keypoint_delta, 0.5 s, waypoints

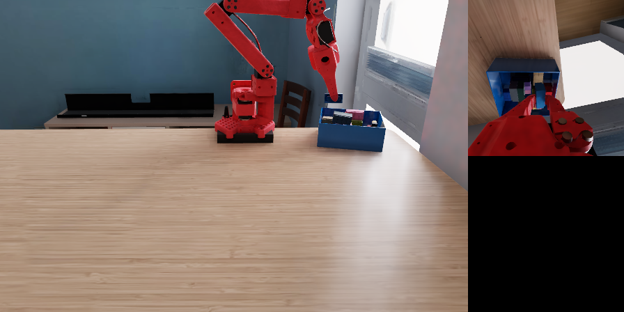R 179 157 680, 34 94 4, 17 -11 98, 11. Camera 238, 0 38 92, 100 0 0

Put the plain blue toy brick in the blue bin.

R499517501504498511500501489
